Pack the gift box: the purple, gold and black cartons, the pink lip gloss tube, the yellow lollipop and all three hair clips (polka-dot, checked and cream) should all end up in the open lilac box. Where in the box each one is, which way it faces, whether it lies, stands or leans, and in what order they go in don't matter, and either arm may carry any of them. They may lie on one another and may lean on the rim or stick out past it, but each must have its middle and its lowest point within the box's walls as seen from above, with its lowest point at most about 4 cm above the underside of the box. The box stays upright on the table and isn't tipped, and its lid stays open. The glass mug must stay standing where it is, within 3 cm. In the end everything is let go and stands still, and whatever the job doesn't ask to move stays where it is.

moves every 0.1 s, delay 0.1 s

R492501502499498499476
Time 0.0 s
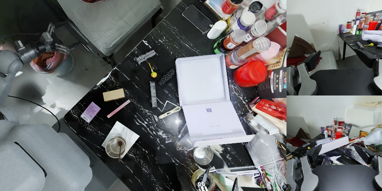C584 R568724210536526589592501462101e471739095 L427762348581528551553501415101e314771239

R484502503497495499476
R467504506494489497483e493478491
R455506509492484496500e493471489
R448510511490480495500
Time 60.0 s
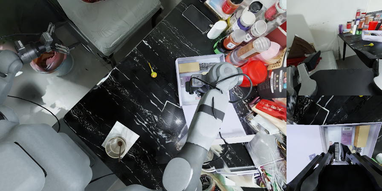C584 R553777285491600500496500600021e525680206 L427762348581528551553501415100e314771239

R439484501501502518500e496487496
R446489498500507515500
R448493501500513514500
R460497507501520509500
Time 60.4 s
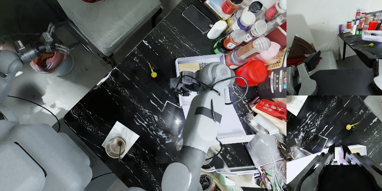C584 R528772287468595504506498600021e524676203 L427762348581528551553501415100e314771239

R473500512501525503500
R481502512499525500500e495482490
R485503513498525499500e493484495
R489505514497525497500
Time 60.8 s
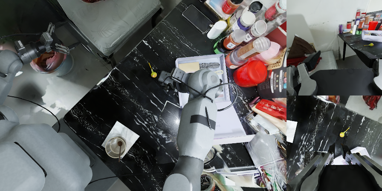C584 R518772293467593518543498590021e524672197 L427762348581528551553501415100e314771239

R488506515497525498500
R487509516496525498500
R486511517496525498500
R485514516497522499500
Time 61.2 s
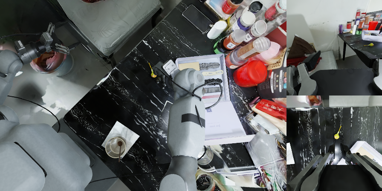C584 R515775300480595524575499566021e523669199 L427762348581528551553501415100e314771239

R485518513497518499500e491497518
R489521509498514500500e490495519
R495522505498510499500
R500518501498506500500
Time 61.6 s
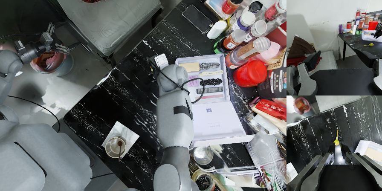C584 R511782306487596525590500544021e520669205 L427762348581528551553501415100e314771239

R496514500
R499506501e491491509
R499502501e490489507
R502499500
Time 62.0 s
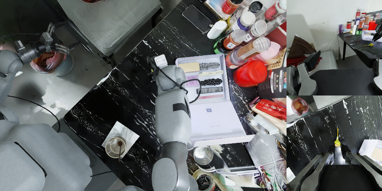C584 R510787306487596525591501542021e519669208 L427762348581528551553501415100e314771239

hold
hold
hold
hold
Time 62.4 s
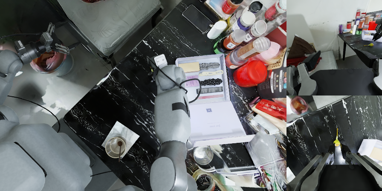C584 R511787306488596524591501542021e518668208 L427762348581528551553501415100e314771239

R500503500500501500531
R500506500500501500531
R499514500500500500521e491496511
R499521500500500500505e490497515
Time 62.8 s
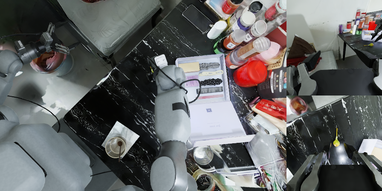C584 R510789306487596525591501541048e518669209 L427762348581528551553501415100e314771239

R503523498
R502523498
R500517499
R500511500
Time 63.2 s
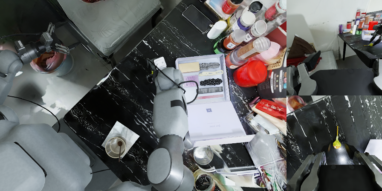C584 R510797306488596525591501541050e516670213 L427762348581528551553501415100e314771239

R501505501e495497506
R500502500e494496505
hold
hold
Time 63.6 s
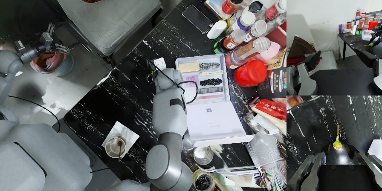C584 R510799306488596525591501541050e516670215 L427762348581528551553501415100e314771239

hold
hold
R499500500500500500460
R500500500500500500460
R500500500500500500467
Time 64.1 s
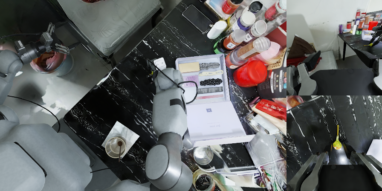C584 R510799306488596525591501541033e516670215 L427762348581528551553501415100e314771239

R500500500500500499480
R500500500500500499480
R500500500500500500480
R503492498
